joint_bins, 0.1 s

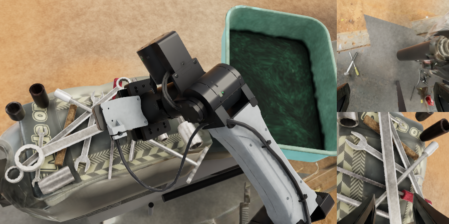R joints 29 104 128 -82 -20 -71, 325 -58 205, 28 55 -79, 89 15 42, 46. L joints 13 78 98 -83 5 12, 281 358 169, 46 1 -89, -1 -100 -1, 98. Camera 60 -7 752, 42 -24 -88, -26 -96 13

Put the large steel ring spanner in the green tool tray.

130 131 132 127 128 128 116 128 128 128 128 128 128 255
